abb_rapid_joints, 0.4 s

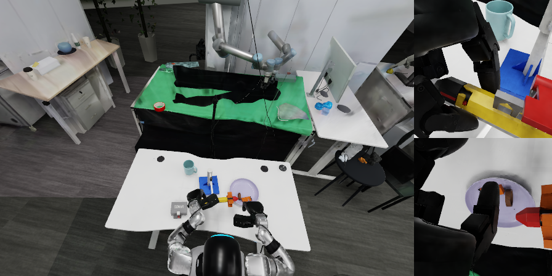R joints -5 -55 17 -39 -42 38 37, 250 -164 153, -7 17 -98, 95 31 -2, 46, tips -11 55 133, -10 112 130, -48 45 62. L joints -28 17 -37 -15 56 73 -34, 317 67 137, 1 -37 -93, -100 -7 2, 27, tips 5 -71 131, 6 -104 130, -40 -46 63. Camera -86 56 1163, 66 2 -75, 5 -100 2
T_ROB_R: MoveAbsJ [-4.6,-54.6,17.0,-38.8,-41.5,38.0,37.5], vmax, fine, tool0;
T_ROB_R: g_MoveTo 46.4;
T_ROB_R: Set_thumb [-11.2,54.8,132.8];
T_ROB_R: Set_index [-10.3,111.8,130.4];
T_ROB_R: Set_middle [-47.7,45.5,62.4];
T_ROB_L: MoveAbsJ [-27.5,16.9,-36.8,-15.1,56.3,73.3,-34.2], vmax, fine, tool0;
T_ROB_L: g_MoveTo 27.4;
T_ROB_L: Set_thumb [5.4,-71.2,130.9];
T_ROB_L: Set_index [5.9,-103.6,130.3];
T_ROB_L: Set_middle [-40.1,-46.3,63.0];

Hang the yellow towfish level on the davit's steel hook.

T_ROB_R: g_MoveTo 52.4;
T_ROB_R: Set_thumb [-11.1,55.6,132.8];
T_ROB_R: Set_index [-10.2,111.5,130.4];
T_ROB_L: MoveAbsJ [-27.6,15.0,-34.0,-12.1,56.9,69.7,-34.8], vmax, fine, tool0;
T_ROB_L: g_MoveTo 0.0;
